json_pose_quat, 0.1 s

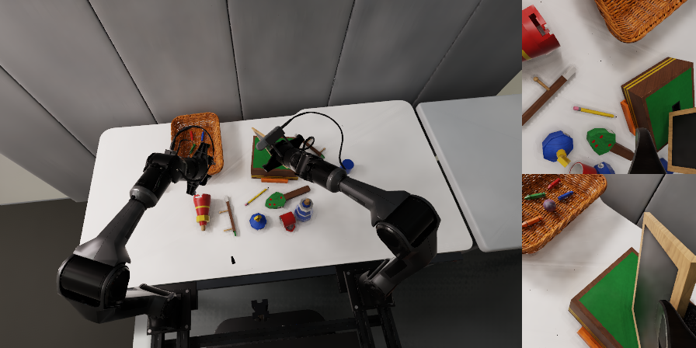R 410 -51 222, 71 31 -63, 55 -80 23, 6. L 339 147 243, 43 -28 -86, 78 -37 51, 33. Camera -80 21 982, 47 -3 -88, -9 -100 -1
{"right": {"position": [0.410, -0.051, 0.222], "rotation": [0.023, -0.847, -0.312, -0.431], "gripper": 0.006}, "left": {"position": [0.339, 0.147, 0.243], "rotation": [0.240, 0.820, 0.506, 0.113], "gripper": 0.033}}

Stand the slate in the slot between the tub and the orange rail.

{"right": {"position": [0.413, -0.042, 0.251], "rotation": [0.174, -0.866, -0.129, -0.451], "gripper": 0.000}, "left": {"position": [0.327, 0.101, 0.275], "rotation": [0.319, 0.820, 0.465, 0.098], "gripper": 0.032}}
